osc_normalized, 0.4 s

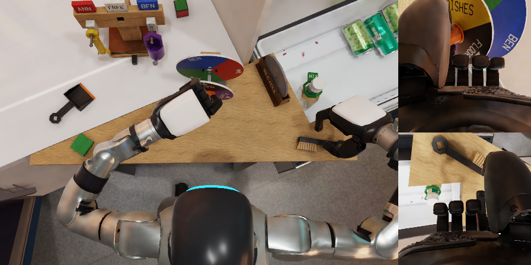R 214 -279 85, -24 62 -75, 92 38 2, 31, tips -64 77 186, -70 126 191, -56 85 122, -74 95 116, -93 101 109. L 296 4 124, 47 -59 -65, -1 74 -68, 23, tips -24 -74 194, -26 -118 200, -29 -83 134, -49 -87 131, -70 -93 128. Camera 81 27 878, 18 0 -98, -1 -100 0

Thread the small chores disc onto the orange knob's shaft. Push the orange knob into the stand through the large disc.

[-0.016, -0.196, -0.124, -0.393, 0.039, -0.124, 0.22, 0.000, 0.000, 0.000, -0.001, 0.007, 0.003, 0.000, 0.000, 0.000, 0.000, 0.000, 0.000, 0.000, 0.000, 0.000, 0.000, 0.000, 0.000, 0.000, 0.000, 0.000, 0.86, 0.000, 0.000, 0.000, 0.000, 0.000, 0.000, 0.000, 0.000, 0.000, 0.000, 0.000, 0.000, 0.000, 0.000, 0.000]
